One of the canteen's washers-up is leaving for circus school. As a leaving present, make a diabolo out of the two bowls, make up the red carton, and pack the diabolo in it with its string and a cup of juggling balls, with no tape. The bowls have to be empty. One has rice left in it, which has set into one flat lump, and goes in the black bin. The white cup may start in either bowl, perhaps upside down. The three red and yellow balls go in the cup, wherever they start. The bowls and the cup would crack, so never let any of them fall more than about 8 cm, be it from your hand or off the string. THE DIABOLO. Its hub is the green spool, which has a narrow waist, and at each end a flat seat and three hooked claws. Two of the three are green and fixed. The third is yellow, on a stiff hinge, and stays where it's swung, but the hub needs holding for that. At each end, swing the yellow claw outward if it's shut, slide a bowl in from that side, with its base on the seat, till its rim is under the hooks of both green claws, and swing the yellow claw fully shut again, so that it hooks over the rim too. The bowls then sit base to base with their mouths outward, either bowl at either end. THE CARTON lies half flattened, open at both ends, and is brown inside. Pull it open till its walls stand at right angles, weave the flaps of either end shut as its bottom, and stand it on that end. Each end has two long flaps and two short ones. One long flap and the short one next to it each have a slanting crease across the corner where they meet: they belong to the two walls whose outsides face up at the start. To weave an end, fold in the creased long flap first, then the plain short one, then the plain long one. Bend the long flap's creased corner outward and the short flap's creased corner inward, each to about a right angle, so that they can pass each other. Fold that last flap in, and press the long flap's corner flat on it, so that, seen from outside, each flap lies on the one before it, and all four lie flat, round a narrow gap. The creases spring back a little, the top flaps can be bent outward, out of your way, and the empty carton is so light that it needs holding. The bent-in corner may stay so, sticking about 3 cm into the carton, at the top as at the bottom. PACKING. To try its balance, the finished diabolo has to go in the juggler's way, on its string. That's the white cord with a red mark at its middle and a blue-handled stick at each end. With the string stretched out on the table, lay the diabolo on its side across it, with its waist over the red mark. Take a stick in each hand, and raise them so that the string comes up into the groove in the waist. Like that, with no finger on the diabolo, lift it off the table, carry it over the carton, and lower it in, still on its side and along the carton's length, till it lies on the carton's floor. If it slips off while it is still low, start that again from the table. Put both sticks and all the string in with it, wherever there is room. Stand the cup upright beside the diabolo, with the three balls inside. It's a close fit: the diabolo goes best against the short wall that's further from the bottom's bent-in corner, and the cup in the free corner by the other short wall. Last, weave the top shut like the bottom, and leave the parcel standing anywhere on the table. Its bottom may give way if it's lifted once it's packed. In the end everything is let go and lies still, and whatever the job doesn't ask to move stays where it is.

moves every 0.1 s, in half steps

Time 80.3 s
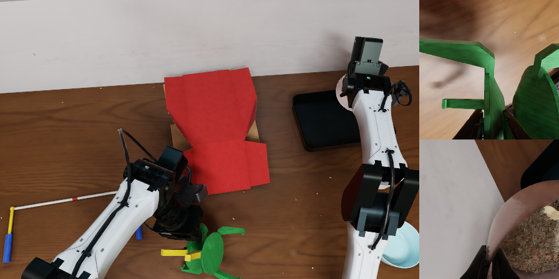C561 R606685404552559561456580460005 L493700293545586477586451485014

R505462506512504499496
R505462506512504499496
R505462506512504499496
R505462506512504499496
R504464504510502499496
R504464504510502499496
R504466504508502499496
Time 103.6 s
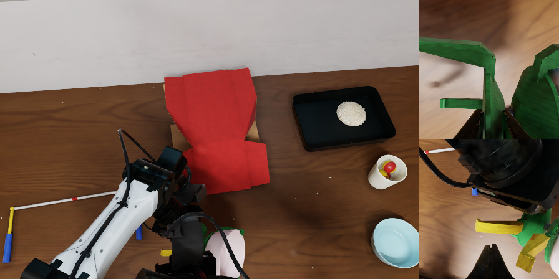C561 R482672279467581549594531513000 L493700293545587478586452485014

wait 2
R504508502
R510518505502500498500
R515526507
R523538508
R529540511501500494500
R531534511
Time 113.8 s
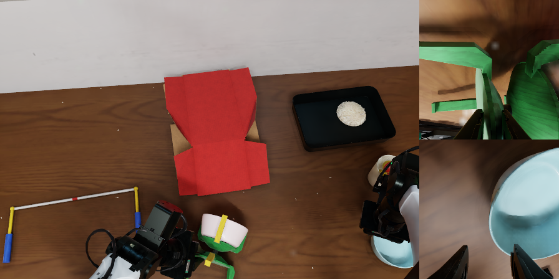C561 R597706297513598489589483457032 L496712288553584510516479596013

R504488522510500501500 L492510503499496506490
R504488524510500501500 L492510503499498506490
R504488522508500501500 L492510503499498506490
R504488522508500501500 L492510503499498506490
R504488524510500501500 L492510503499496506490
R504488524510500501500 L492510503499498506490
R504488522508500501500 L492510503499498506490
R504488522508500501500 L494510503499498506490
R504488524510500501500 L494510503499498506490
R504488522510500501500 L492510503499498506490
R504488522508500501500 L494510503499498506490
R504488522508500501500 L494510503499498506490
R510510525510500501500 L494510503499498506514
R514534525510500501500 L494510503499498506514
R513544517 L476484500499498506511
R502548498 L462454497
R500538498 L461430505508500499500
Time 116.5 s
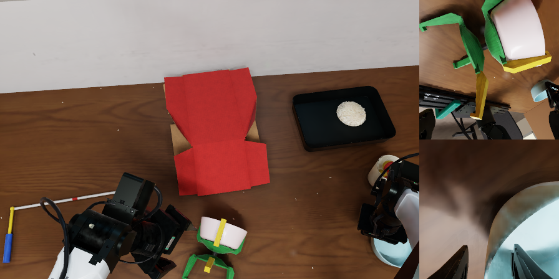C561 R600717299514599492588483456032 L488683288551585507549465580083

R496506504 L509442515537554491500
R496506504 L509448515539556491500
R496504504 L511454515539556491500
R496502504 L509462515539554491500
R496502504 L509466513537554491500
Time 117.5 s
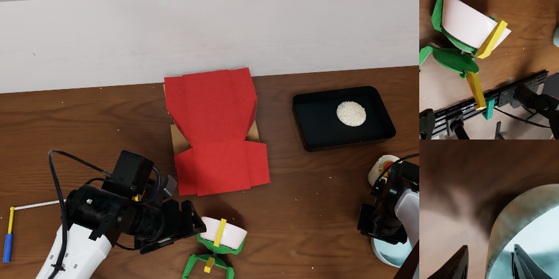C561 R600718300514599492588484456032 L490675291559580503579441516083

L507476513539552487500
L509476515539552487500
L509476515539552487500
L509478515539552485500
L509476513541552485500
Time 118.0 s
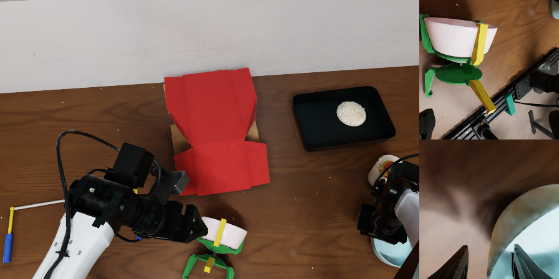C561 R600718300513599493589485456032 L491674293563578500576438480083

L509476513542550484500
L509476513542550484500
L507476515542550484500
L509476515542550484500
L509478515544550482500
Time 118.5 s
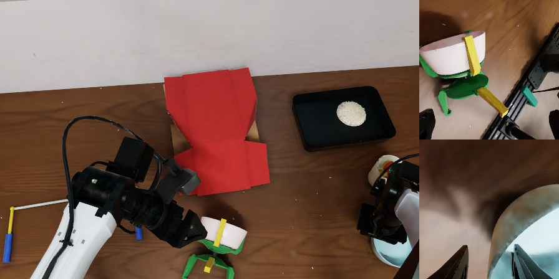C561 R600718300513599493589485456032 L492674294567574497562442447083

L509478513544548482500
L509484513544548482500
L509486515544548480500
L511494517544548480500
L510498519546548480500
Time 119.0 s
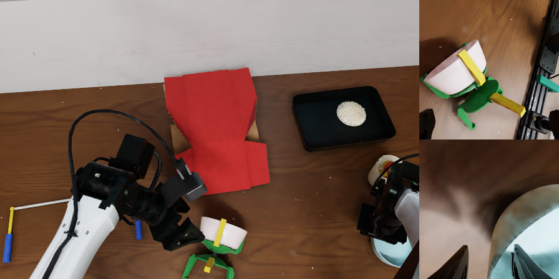C561 R600718300513599493589485456032 L493675296570571493539453421083

L511506517546548480500
L509512513544546480500
L507524509540546479500
L505534506538546481500
L505540506538546481500
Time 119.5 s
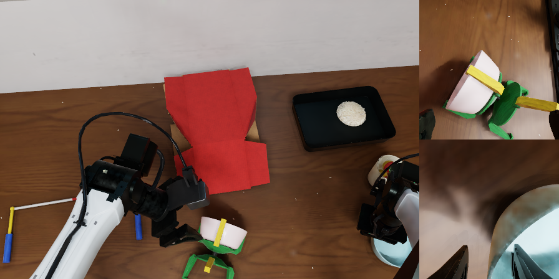C561 R600718300513599493589485456032 L495680299574567491512474404083

L505542506540546479500
L506540504538542479500
L506534503534536481500
L504526500528532482500
L502514500519522486500
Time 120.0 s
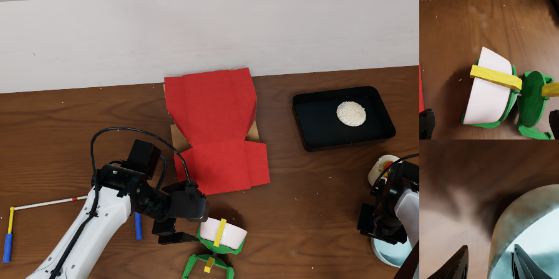C561 R600718300513599493589485456032 L495689300575564487488494401083

L502512500517518485500
L504510500515516487500
L502512500513516487500
L502512500513516487500
L502514500513514487500
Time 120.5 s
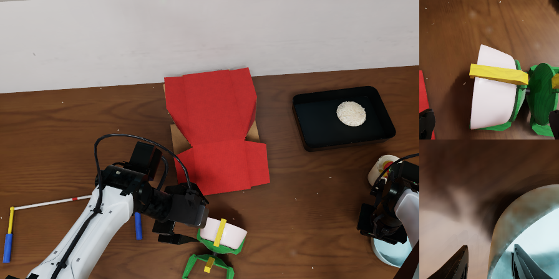C561 R600718300513599493589485456032 L496692301576563486479504402083

L502512500511514487500
L502506500507510489500
L500502498505506490500
L500496498503504490500
L500496498501502490500
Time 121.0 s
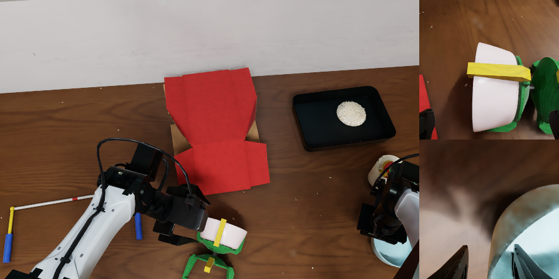C561 R600718300513599493589485456032 L496694301576563485474508404083

L500494498501502490500
L500494498499500492500
L500494498499500492500
L500494500499500492500
L500494500499500492500
L500494498499500492500
L500494498499500492500
L500494498499500492500
L500494498499500492500
L500494498499500492500
L500496498501500492500
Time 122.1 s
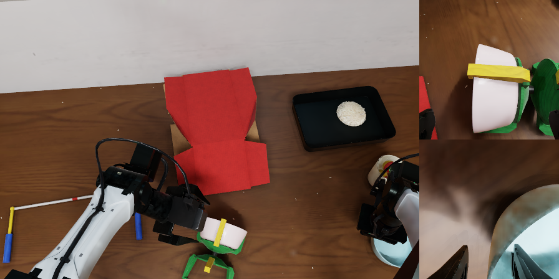C561 R600718300513599493589485456032 L496694301578561485475508404083

hold
hold
L500494500
L500496502
L500496502
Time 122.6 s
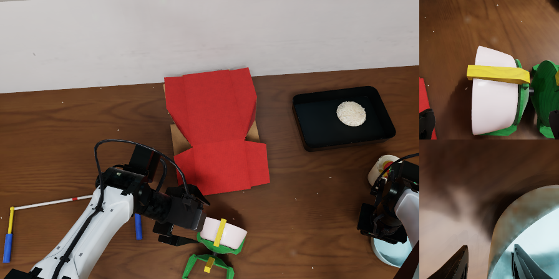C561 R600718300513599493589485456032 L496694301579560485475509404083

hold
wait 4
R500500500500500500469 L519504490502504498500
R500500498498500500468 L540512477504506496500
R500470500500500500489 L545516472500506498500
R498442498500500500495 L543514468494504499500
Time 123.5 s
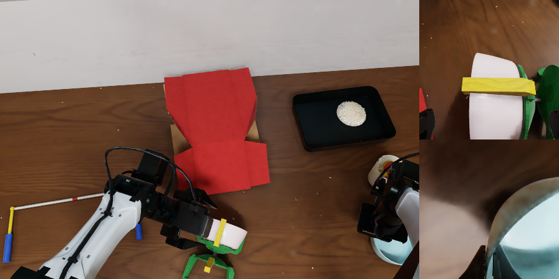C561 R600717299512599491589485456006 L501697300579559484471514405083

R502426504504500498495 L532506479
R491414507514500495495 L528508482
R477410506522502496495 L527510484
R470412499522504498495 L527512484494498501500
R450424500528506502495 L519508486494498503500
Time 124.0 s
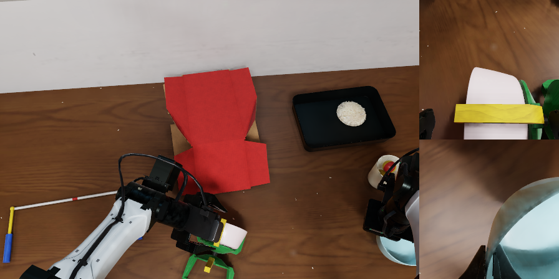C561 R597702298511599496588488455006 L506699298580558484471514405083

R434436498534508505495 L511506489494498503500
R422444491535508509495 L505504492496498504500
R437470483523508510495 L505504492
R434482476517508513495 L505504492
R424486473517508517495 L505504492
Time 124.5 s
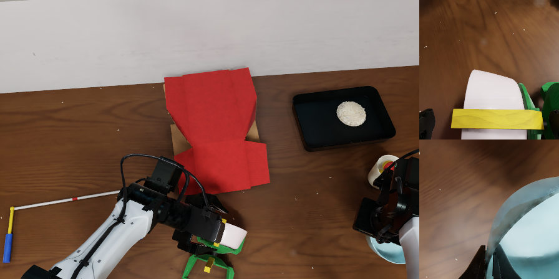C561 R585692298508598515587500451006 L507699298580558484471514405083

R412476468522508520495 L505504492
R436482476519508518495 L503504492
R436484476516508521495 L505502492
R426486474514506525495 L505502492
R412478468518504528495 L505502492
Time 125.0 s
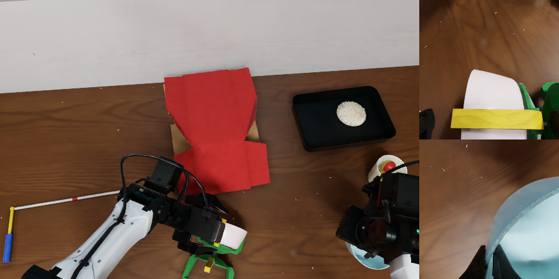C561 R571685296498595530586517451006 L507699298580558484471513405083

R436484476514506521495 L505502492
R436488476510506525495 L505502492
R430490474508504529495 L503502494
R416482469509502533495
R412476468511502537495
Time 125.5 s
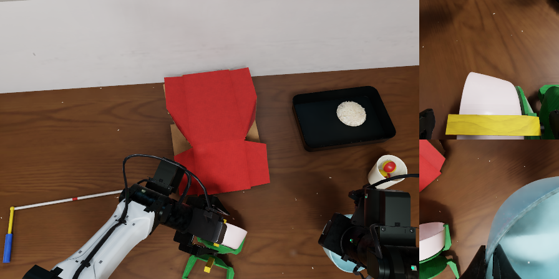C561 R557678293483590541582536455006 L507699297580558483471512405083

R412476468507502539495
R416478471505502539495
R416476471503502540495
R418472475500500542495
R422474475499500540495
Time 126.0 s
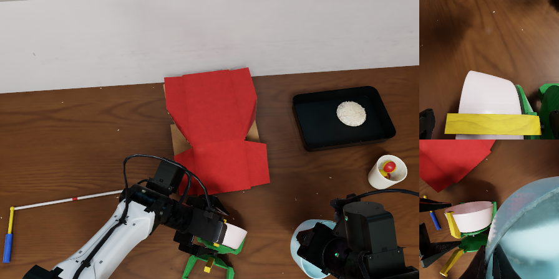C561 R542671289464582545574555460006 L507700297579558483471512405083

R420470475497498540495
R422470473495496540495
R432470474493498538495
R454480480494500528495
R459482482494498524495
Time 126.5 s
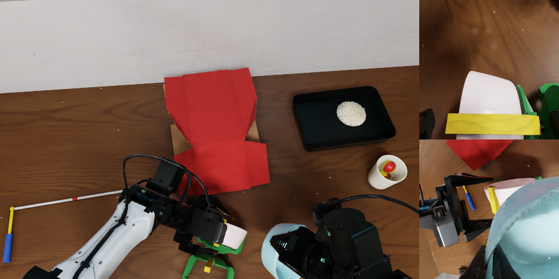C561 R527665286444571542561570462006 L507700297579559484471512405083

R463484485494496522495
R463484485494496520495
R469486485494496518495
R473486486497496516495
R477486488499496514495
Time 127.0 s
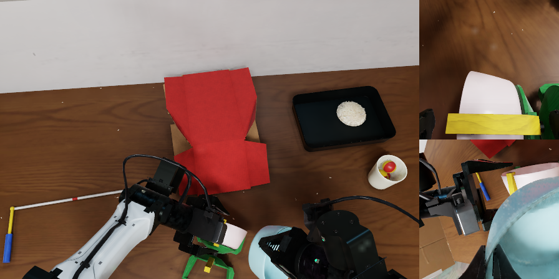C561 R521662284437566539554575462006 L507700297579559484471512405083

R479488488499496512495
R479488488499496512495
R479488488499496512495
R483490488499496510495
R491494491499496506495
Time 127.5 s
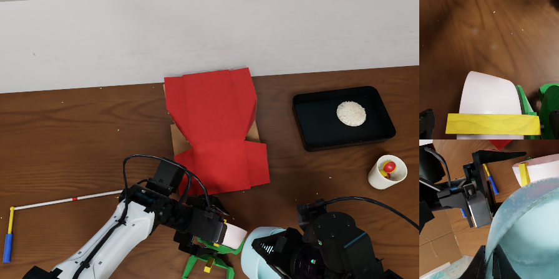C561 R518660283433564538551577462006 L507700297579559484471512405083

R495496492
R495496494
R497496494
R497496494
R497496494
R496496496
R496496496
R496496496
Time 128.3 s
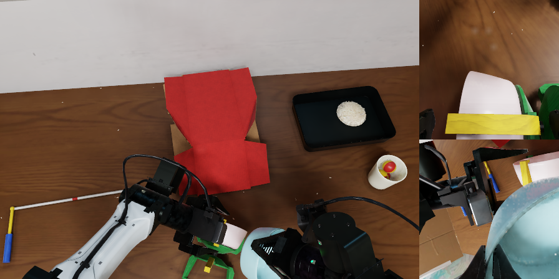C561 R517660283432563537551577462006 L507700297579559484471512405083

R496498496
R496498496
R496498496
R498498496
R498498496
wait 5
